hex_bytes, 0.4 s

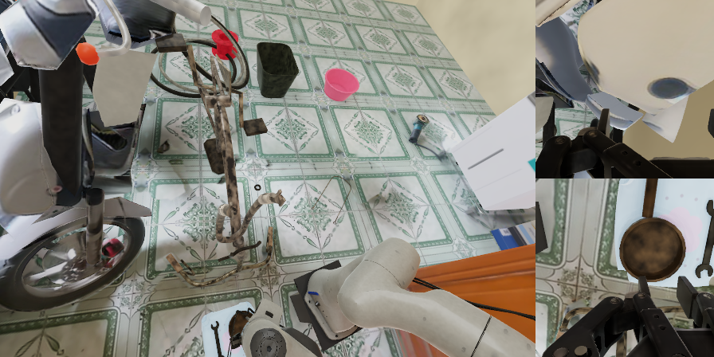R 116 897 -53, 2 100 2, -95 3 -32, 32. L -786 389 -22, -16 89 43, -94 0 -35, 87. Camera 1218, 16 86 49, 98 -19 0

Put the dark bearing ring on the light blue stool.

58366735083780F7B0A61800800800800800800014
